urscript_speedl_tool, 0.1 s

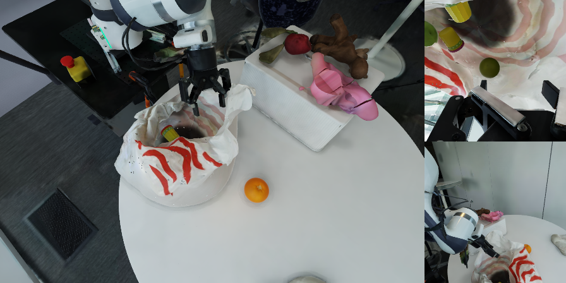R -7 463 333, 14 79 -59, 84 21 50, 83. Camera 614, 0 89 45, 100 0 0

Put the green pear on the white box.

speedl(in_tool([-0.035, -0.097, 0.096, -0.35, -0.05, -0.15]), a=5)
rq_move(14)
